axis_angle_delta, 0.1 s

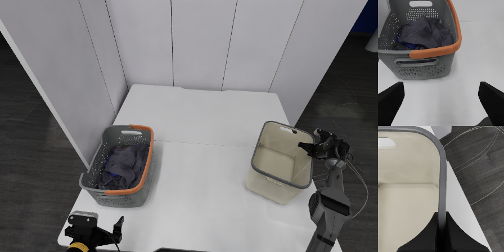R 549 -540 187, 50 -15 -85, -40 -91 -8, 5. L 147 295 262, 82 -5 -57, -5 -100 1, 96. Camera -66 24 938, 70 3 -71, 8 -100 3

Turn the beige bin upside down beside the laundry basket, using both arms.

right position: -1.0 3.8 0.1; rotation: 0.00 -0.17 0.99 3.0; gripper: 0.0
left position: 4.2 -0.5 1.0; rotation: -0.60 0.78 0.16 2.6; gripper: 9.1
